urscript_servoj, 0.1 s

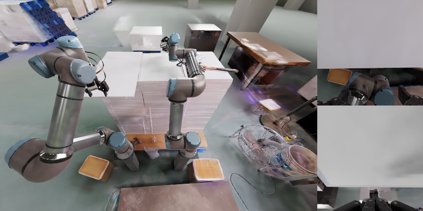R joints 89 -67 62 -136 -85 -2, 830 -125 80, 77 8 -63, -9 100 1, 1. L joints 66 -129 85 -47 -90 157, 159 350 90, 1 0 -100, 0 -100 0, 88. Camera -340 -4 567, 66 -2 -75, -2 -100 1
servoj([1.5618, -1.1621, 1.0871, -2.3738, -1.4785, -0.0423]) # right
rq_move(253) # right
servoj([1.1492, -2.2539, 1.4855, -0.8150, -1.5674, 2.7339]) # left
rq_move(0) # left

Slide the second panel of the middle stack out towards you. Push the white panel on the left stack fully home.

servoj([1.5641, -1.1040, 1.0263, -2.3885, -1.4975, -0.0433]) # right
rq_move(254) # right
